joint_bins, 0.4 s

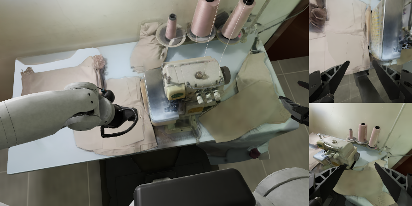R joints -131 -64 168 -130 16 47 81, 259 -401 282, 76 30 -57, 38 -92 3, 82. L joints 147 39 -125 -129 -166 17 36, 289 104 123, 3 -30 -95, 0 -95 30, 68. Camera 116 32 801, 31 -5 -95, -16 -99 0

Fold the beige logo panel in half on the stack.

128 128 128 128 128 128 128 255 127 127 128 126 128 127 130 217
